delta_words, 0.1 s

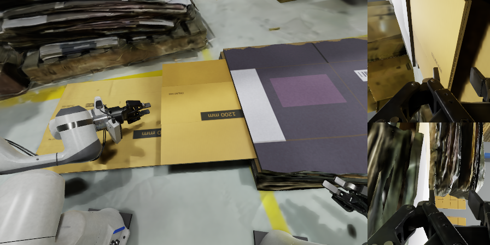R 420 529 91, -71 5 70, -5 -100 3, 48. L -194 572 424, 83 31 46, -32 94 -4, 45. Camera 684, -5 86 52, 100 5 0

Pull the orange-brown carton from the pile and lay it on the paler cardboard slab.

R right 6 down 14 away 3 tipaway 1 cw 1 tipleft 3 open 1 L right 8 down 12 away 11 tipaway 1 tipright 2 open 1
